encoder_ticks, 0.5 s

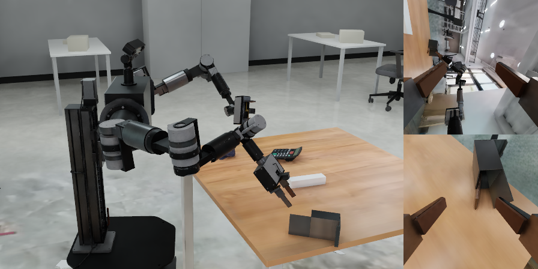R joints 6 40 1 -98 56 83 72, 698 -547 100, 60 -27 -75, -39 -92 2, 73. L joints -22 71 51 -93 83 60 66, 641 45 254, 31 -90 29, 8 33 94, 74. Torso joints 424. Base. Head -14 36. Camera 335 -1923 851, 3 94 -34, 100 -3 0
2117,2508,2062,930,2680,2992,2867,73,1800,2855,2624,987,2989,2732,2799,74,424,0,0,2048,1889,2457

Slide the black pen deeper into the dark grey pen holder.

2115,2478,2070,892,2656,3010,2904,74,1800,2855,2624,987,2989,2732,2799,74,424,0,0,2047,1890,2456
